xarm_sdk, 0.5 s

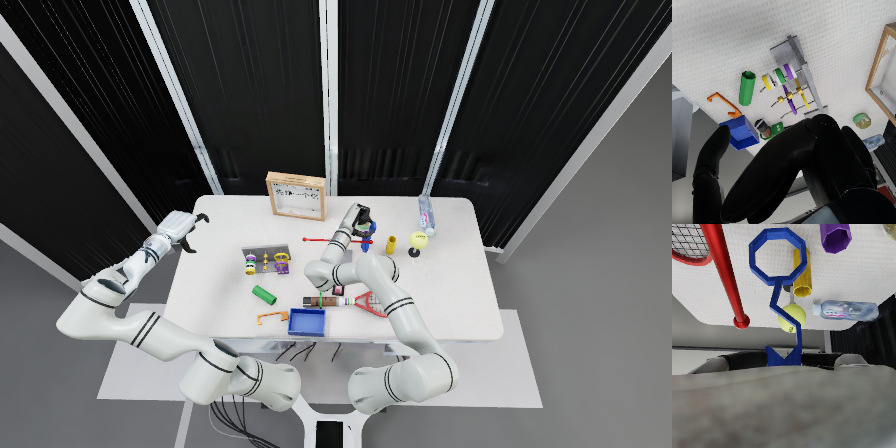R 517 -134 231, 6 -70 -71, 99 10 -1, 29, tips -16 96 111, -32 121 134, -29 87 77, -41 86 60, -60 81 54. L 431 417 285, 8 -51 -86, 93 -26 24, 94, tips 24 72 132, 41 153 140, 36 84 80, 49 85 63, 64 81 53. Camera -173 -37 1255, 56 2 -83, 3 -100 -1
right.set_servo_cartesian([517.1, -134.5, 230.6, -178.9, 44.7, 96.6])
right.set_gripper_position(235)
right.move_thumb(-16.3, 96.0, 110.6)
right.move_index(-32.4, 121.1, 134.1)
right.move_middle(-28.6, 87.0, 77.4)
right.move_ring(-40.8, 85.8, 59.8)
right.move_little(-59.9, 81.0, 54.4)
left.set_servo_cartesian([430.5, 417.0, 285.0, 164.1, 27.1, 66.9])
left.set_gripper_position(785)
left.move_thumb(23.8, 71.8, 132.2)
left.move_index(41.3, 153.2, 140.4)
left.move_middle(35.6, 84.3, 80.4)
left.move_ring(48.5, 85.4, 63.3)
left.move_little(64.1, 81.0, 53.2)

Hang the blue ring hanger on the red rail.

right.set_servo_cartesian([510.8, -117.6, 227.6, -178.5, 50.6, 97.2])
right.set_gripper_position(0)
right.move_index(-32.4, 120.9, 134.1)
left.set_gripper_position(770)
left.move_thumb(23.9, 71.2, 132.4)
left.move_index(41.3, 153.7, 140.3)
